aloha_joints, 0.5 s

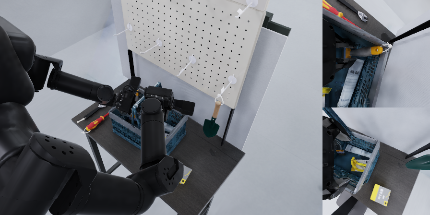R joints -35 -17 53 -82 -125 -18 -81, 505 -59 167, 19 8 -98, -86 -46 -21, 106. L joints -45 20 -82 -66 110 1 69, 513 138 66, 40 29 -87, 47 -88 -9, 32. Camera 3 -508 1013, 49 45 -75, 67 -74 0
[-0.789, 0.350, -1.438, -1.150, 1.927, 0.016, 1.196, 0.30, -0.611, -0.291, 0.918, -1.423, -2.180, -0.310, -1.406, 0.99]

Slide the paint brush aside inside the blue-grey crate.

[-0.792, 0.338, -1.446, -1.128, 1.913, 0.015, 1.185, 0.29, -0.650, -0.303, 0.990, -1.407, -2.239, -0.348, -1.369, 1.00]
